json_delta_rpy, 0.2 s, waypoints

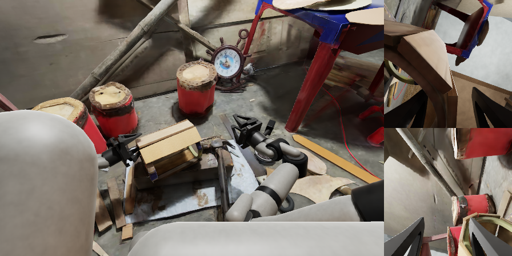R 575 -101 299, 85 52 -3, -4 1 -100, 50. L 516 245 259, 62 -78 1, 30 25 92, 49. Base. Camera 64 61 791, 70 0 -72, 0 -100 0

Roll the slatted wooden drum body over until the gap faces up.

{"right": {"position": {"x": 0.0, "y": 0.0, "z": -0.1}, "rotation": {"roll": 0.1, "pitch": 0.0, "yaw": 0.0}, "grip": 0.56}, "left": {"position": {"x": -5.2, "y": -18.4, "z": 11.9}, "rotation": {"roll": 6.1, "pitch": -7.7, "yaw": -1.1}, "grip": 0.56}}
